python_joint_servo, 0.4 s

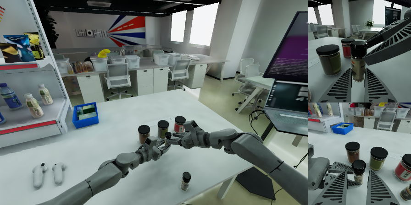R joints -41 -46 -21 -112 36 -42 20, 599 -86 154, 58 59 -56, 71 -71 0, 61. L joints 35 31 47 -87 -30 6 -7, 612 -64 88, 66 -67 -34, -71 -71 0, 37. Base. Camera 46 26 716, 87 -1 -49, 0 -100 1
right.servo_j([-0.718, -0.804, -0.360, -1.957, 0.622, -0.730, 0.347])
right.gripper.move(0.061)
left.servo_j([0.614, 0.541, 0.813, -1.519, -0.526, 0.110, -0.127])
left.gripper.move(0.037)
base.move(0.000, 0.000, 0.000)

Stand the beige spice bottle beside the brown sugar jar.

right.servo_j([-0.859, -0.902, -0.214, -2.092, 0.700, -0.745, 0.345])
right.gripper.move(0.062)
left.gripper.move(0.015)
